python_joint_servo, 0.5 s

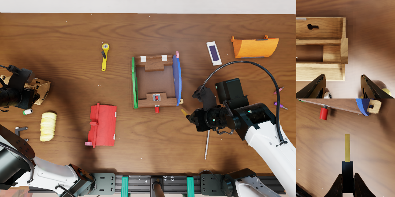R joints 17 70 45 -47 -24 3, 217 -118 115, 16 47 -87, 31 -86 -40, 11. L joints 43 105 72 -46 21 57, 311 471 80, 38 -11 -92, -26 -96 0, 38. Camera 63 34 786, 32 0 -95, 1 -100 0
right.servo_j([0.289, 1.226, 0.780, -0.824, -0.416, 0.052])
right.gripper.move(0.011)
left.servo_j([0.748, 1.837, 1.260, -0.794, 0.365, 0.996])
left.gripper.move(0.038)

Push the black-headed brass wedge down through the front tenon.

right.servo_j([0.242, 1.389, 0.926, -0.927, -0.471, 0.420])
right.gripper.move(0.000)
